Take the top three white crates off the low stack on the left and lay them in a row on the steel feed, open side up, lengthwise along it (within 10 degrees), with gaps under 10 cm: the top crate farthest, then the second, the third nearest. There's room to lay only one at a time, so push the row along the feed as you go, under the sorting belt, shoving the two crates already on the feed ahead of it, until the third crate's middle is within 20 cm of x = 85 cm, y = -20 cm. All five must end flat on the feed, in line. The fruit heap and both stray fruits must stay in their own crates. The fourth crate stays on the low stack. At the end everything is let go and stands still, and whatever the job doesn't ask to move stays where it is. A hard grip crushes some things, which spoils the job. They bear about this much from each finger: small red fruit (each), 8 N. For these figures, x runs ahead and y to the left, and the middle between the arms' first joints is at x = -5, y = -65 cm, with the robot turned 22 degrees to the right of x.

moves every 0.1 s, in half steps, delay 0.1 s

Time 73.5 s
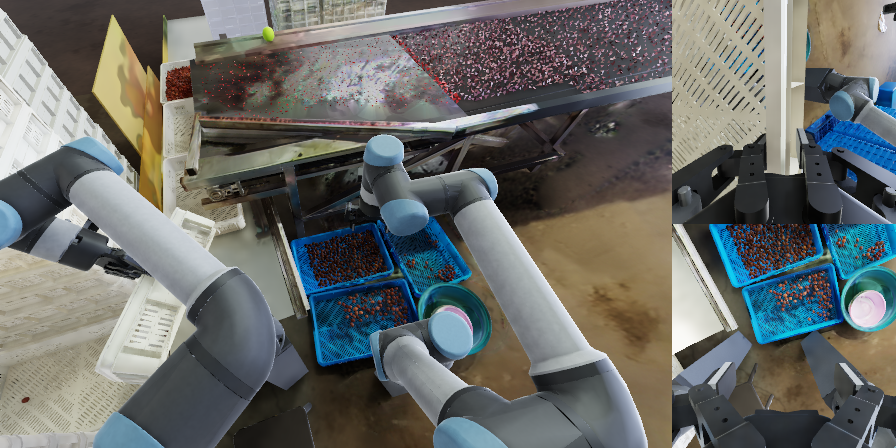C556 R524673357500600502600500491085 L402651313567574492574433492020

L526478509501540498490
L528476511501546498490
L529476512500550500490
L532474512500556500490
L534474513500560500490
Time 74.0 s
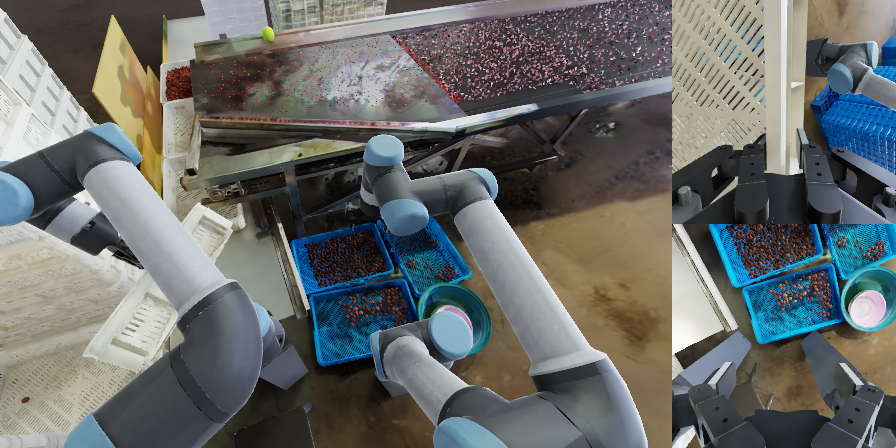C556 R524673357500600502600500491085 L407647315562574475569433473020

L534472513498562499490
L534472513500564497490
L523478509500548497490
L518484507500534497490
L510490503501520498490
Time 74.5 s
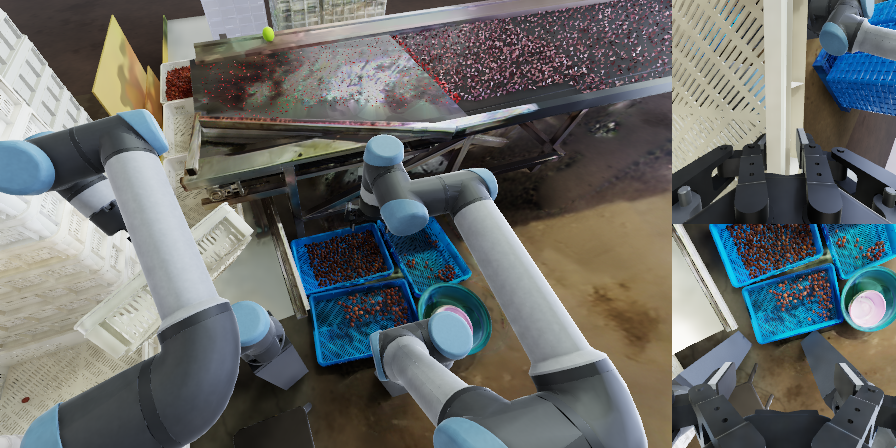C556 R524673357500600502600500491085 L411644316553574458559433455020

L506494502500510500490
L504496501
hold
hold
hold
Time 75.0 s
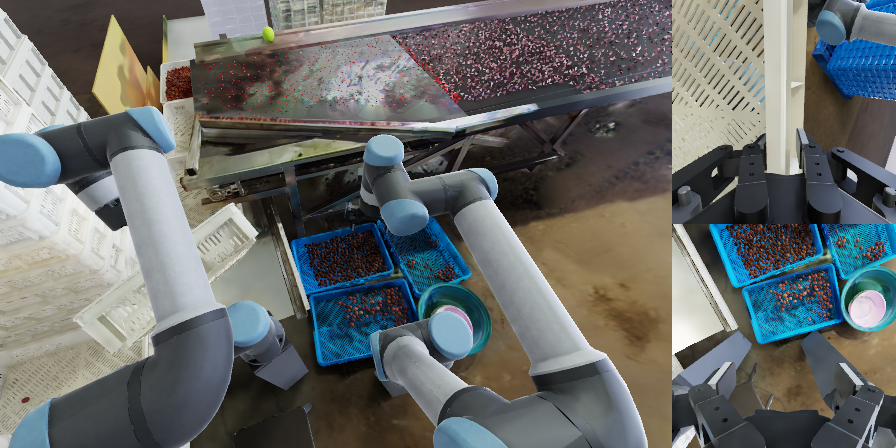C556 R524673357500600502600500491085 L412643316550574455556433451020

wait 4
L496506502
L489520507503502500490
L480542514507504501490
L465568523513510503490
L453598531517514504490
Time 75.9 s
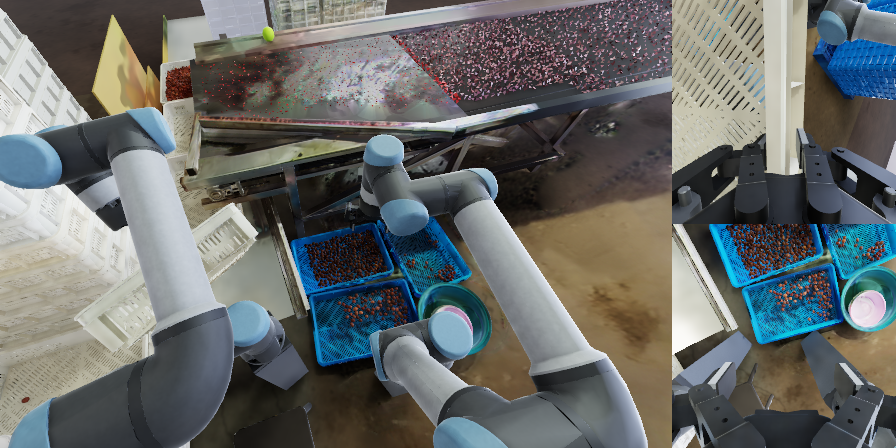C556 R524673357500600502600500491085 L411645317550575456556433450020

L441626536520518507490
L428652539525520508490
L419672536528524511490
L415690532529526512490
L411702524530530515490
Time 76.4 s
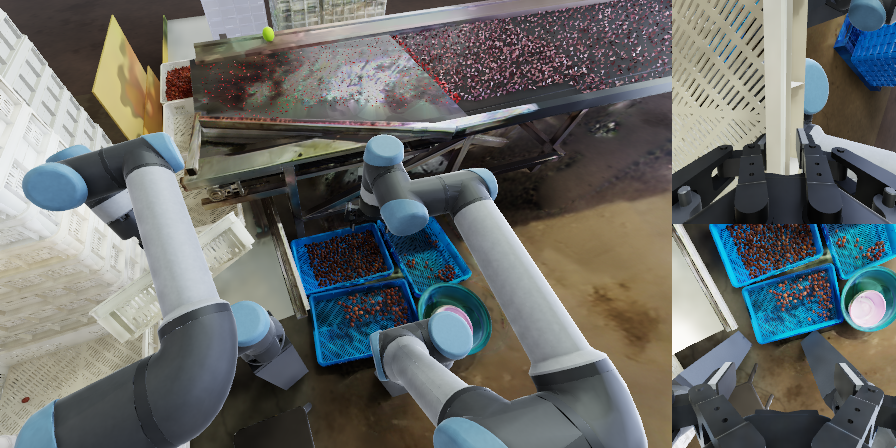C556 R524673357500600502600500491085 L402664323543581461553442438020

L412710514531530516490
L414714503530532517490
L418712491529532519490
L424706478527532520490
L432696469524532521490
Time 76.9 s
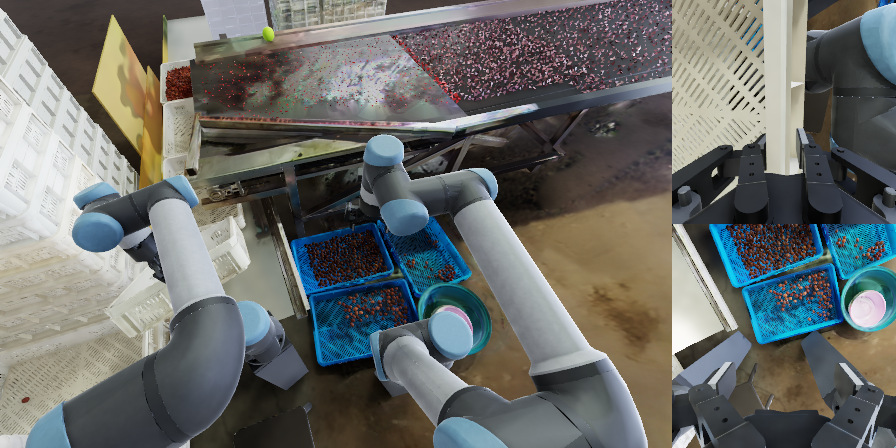C556 R524673357500600502600500491085 L389694325531590469546457422020

L441682458522530521490
L451666453519528521490
L459648449514526520490
L469628450513524519490
L478606452510520516490
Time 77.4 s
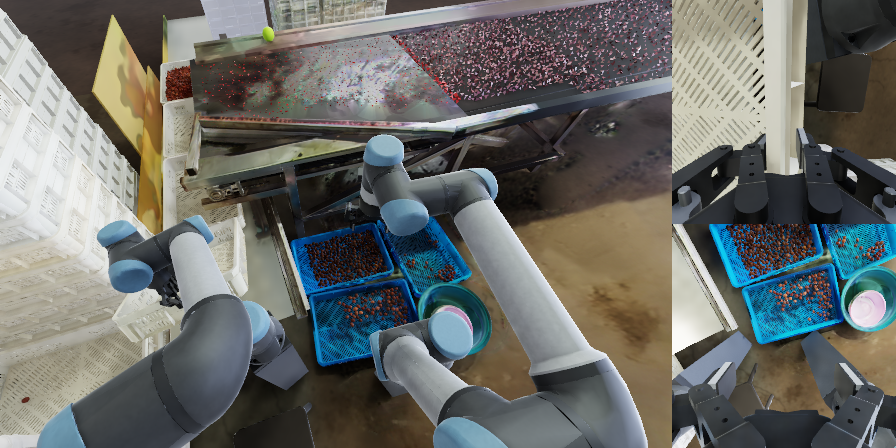C556 R524673357500600502600500491085 L380723319515596476537472411020

L484584457507516514490
L489560467505512510490
L493538478503508505490
L496522486502506504490
L498512493
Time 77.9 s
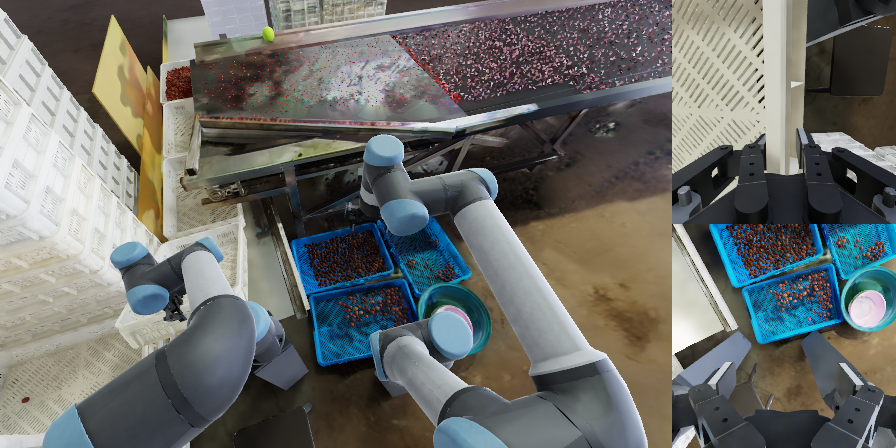C556 R524673357500600502600500491085 L378733314508597478532477408020

L500508494
L500506497
hold
hold
hold
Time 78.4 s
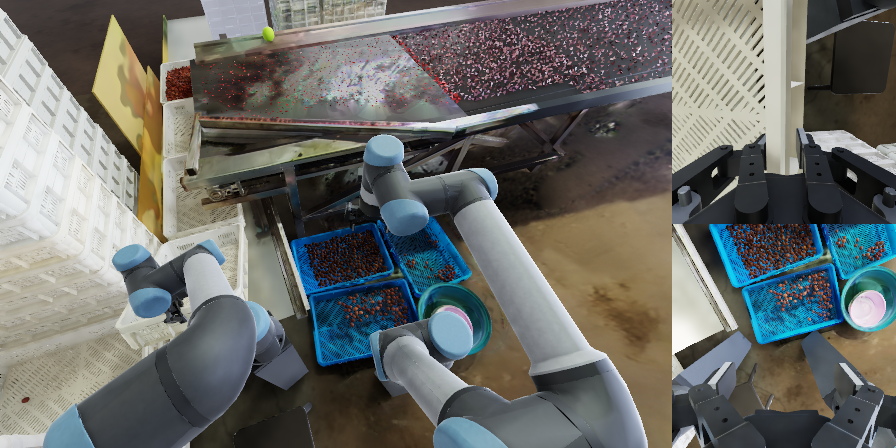C556 R524673357500600502600500491085 L378734314507597478531477408020

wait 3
L502510501503500500490
L502522501504500501490
L502534501506500502490
L500542500509500502490
L501546498510498503490
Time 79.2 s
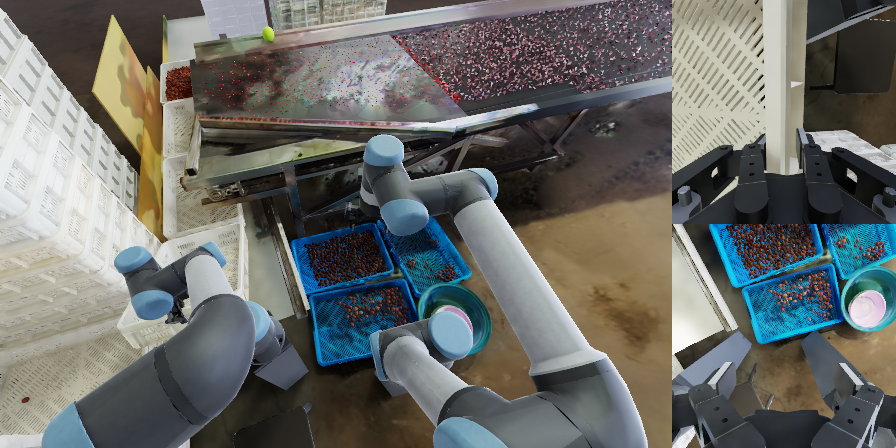C556 R524673357500600502600500491085 L378736314506598480531479407020

L501550498510498503490
L501544498509498502490
L501542498507500504490
L501538498506500502490
L502534501506500502490
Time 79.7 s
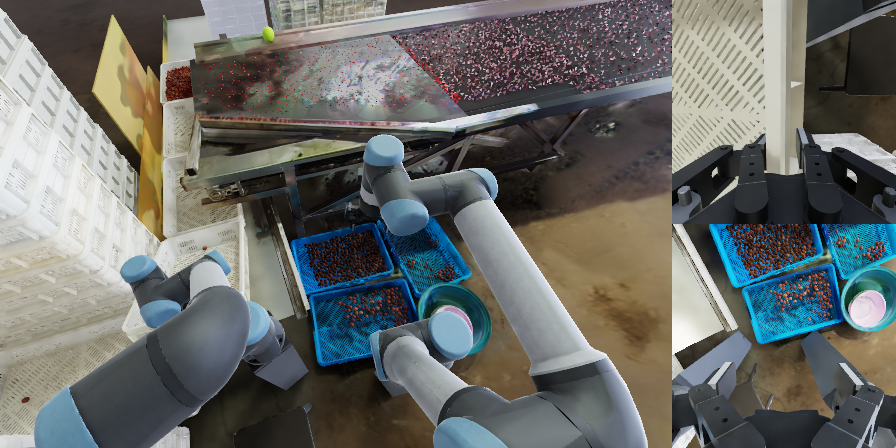C556 R524673357500600502600500491085 L378743314504599485531484406020

L502532501506500502490
L500528503
L500526503504500501490
L500522503
L500520503504500501490
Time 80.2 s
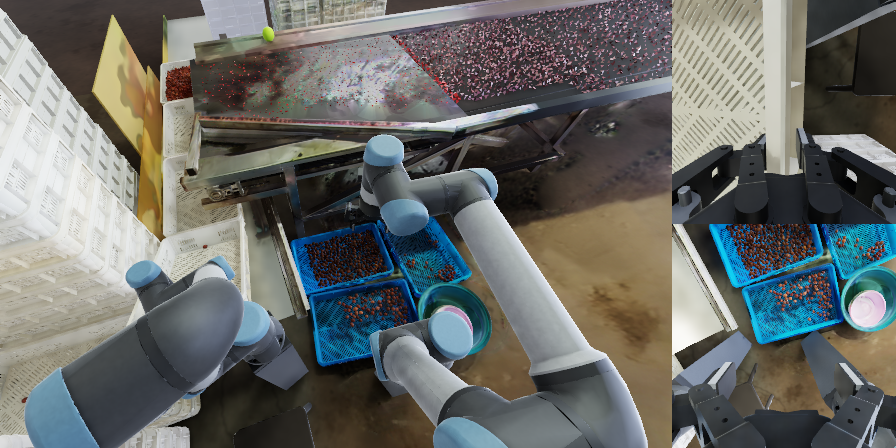C556 R524673357500600502600500491085 L378747314503599487531487406020

L499518504
L498518506506500500490
L496518507507500501490
L497518510507500501490
L495518512507500501490
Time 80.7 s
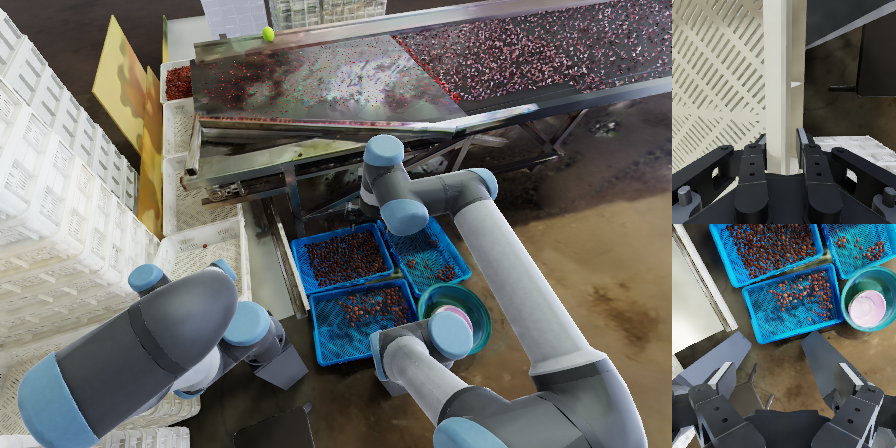C556 R524673357500600502600500491085 L378750314503599489531488406020

L497518510506500502490
L497520513506500502490
L496522515506498502490
L496522517506498502490
L493524520507500501490
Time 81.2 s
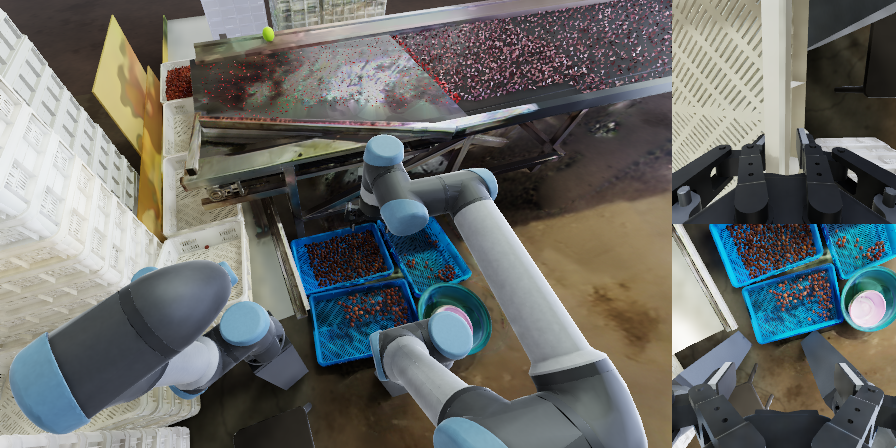C556 R524673357500600502600500491085 L377753315502600491531491405020

L493526523509500502490
L491528526509500502490
L491532529510500503490
L488534532510500503490
L489536535512500505490
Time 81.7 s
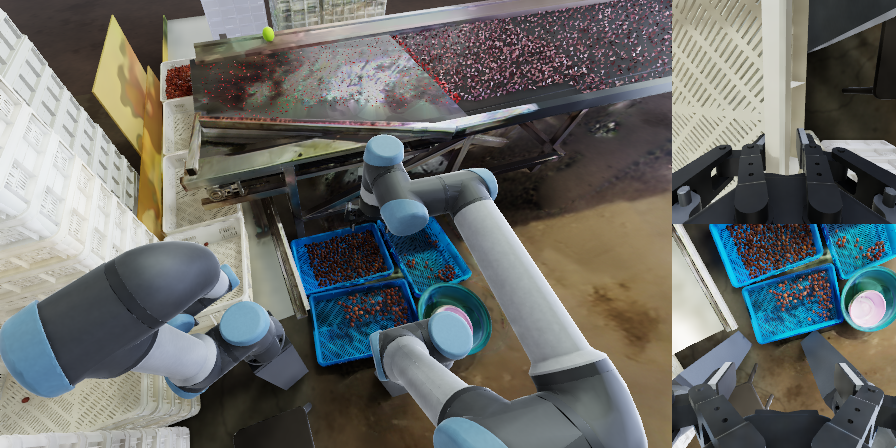C556 R524673357500600502600500491085 L377758318501600495532495405020

L489538535513500503490
L489538535513500503490
L487538537513500503490
L500500500500500500490
L500500500
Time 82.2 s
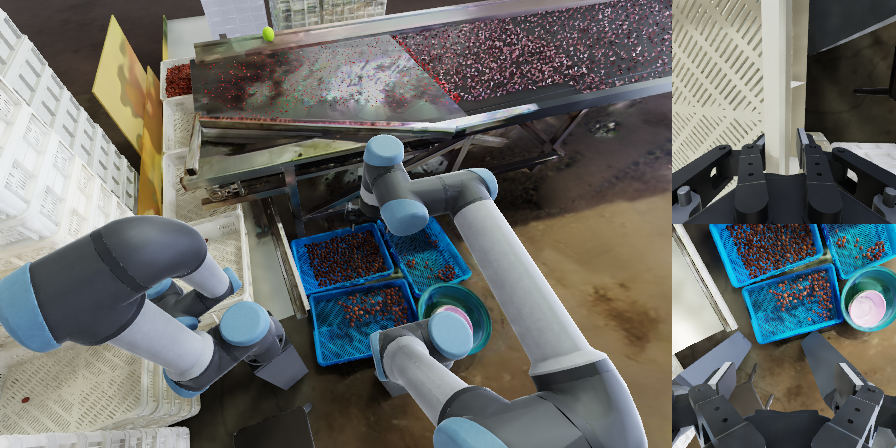C556 R524673357500600502600500491085 L376762321500600498532498405020

L503484490
L503482490
L502486494
L500492497
L498496499
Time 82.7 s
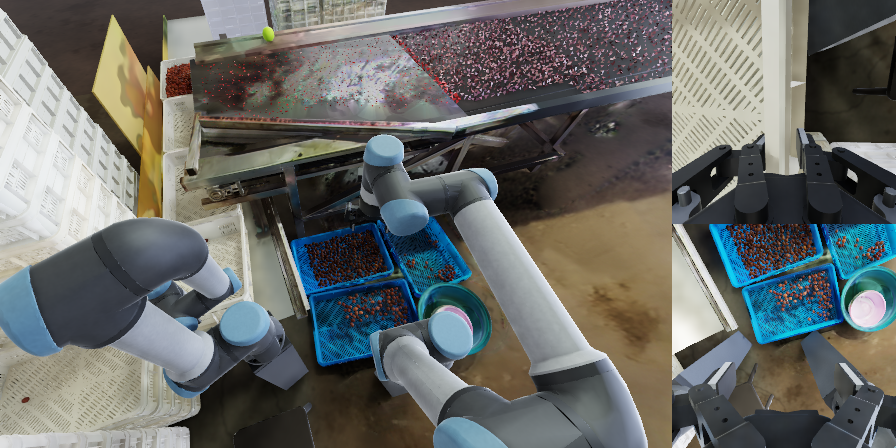C556 R524673357500600502600500491085 L376761320500600498531498405020

hold
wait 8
L500502503
L499504504
L499506507502500501490
L498508509
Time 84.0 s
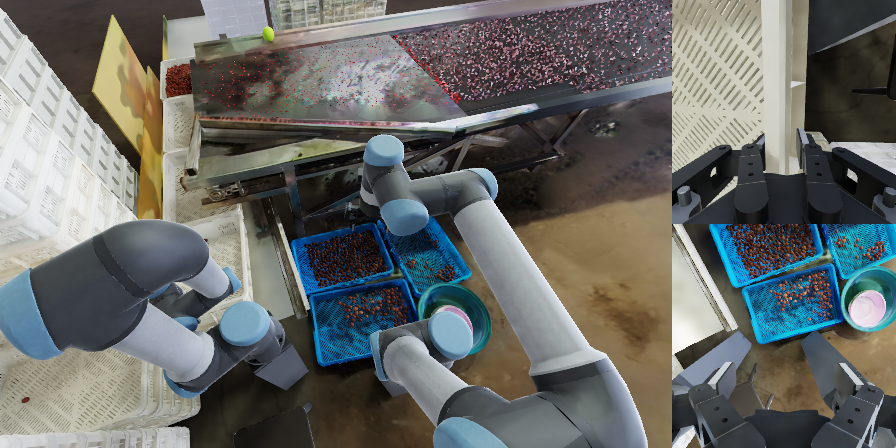C556 R524673357500600502600500491085 L376761320500600498532498405020

L498508512
L498510512504500501490
L498512512
L500512513
L497512516
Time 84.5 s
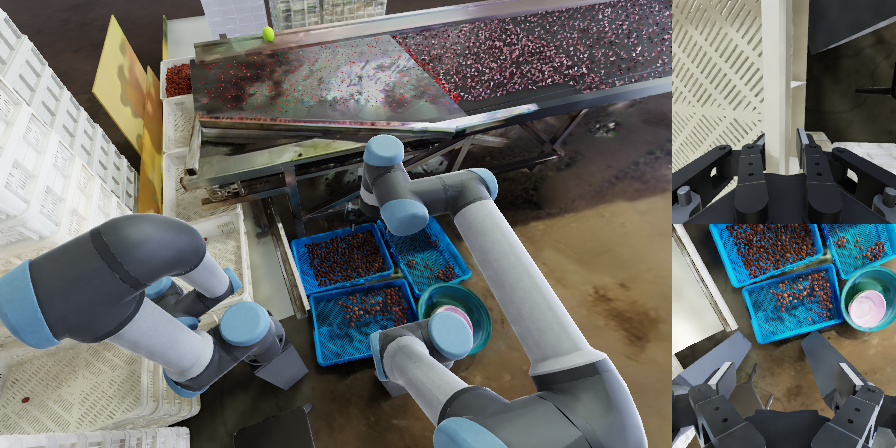C556 R524673357500600502600500491085 L375762321499600499532499405020

L497512519504500501490
L496514520
L493514523506500502490
L494514526506500502490
L494514526507500504490
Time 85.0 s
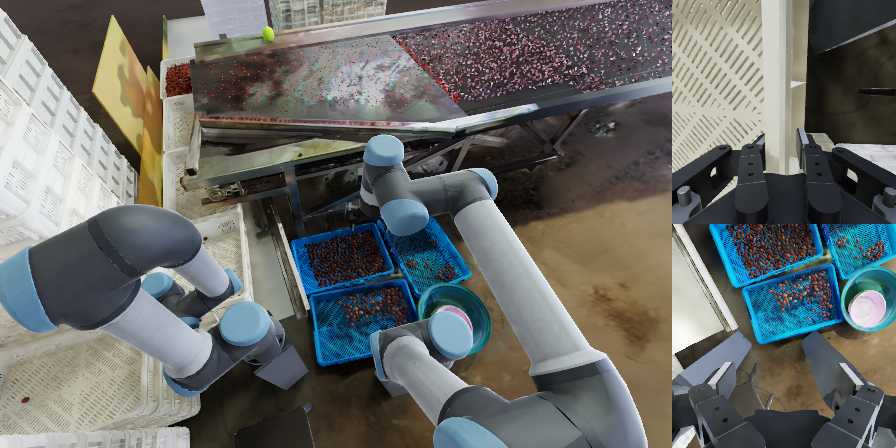C556 R524673357500600502600500491085 L375765323499600500532500405020

L494514526507500504490
L494516526509502502490
L494518526509502502490
L494520526507502501490
L492522528509500502490
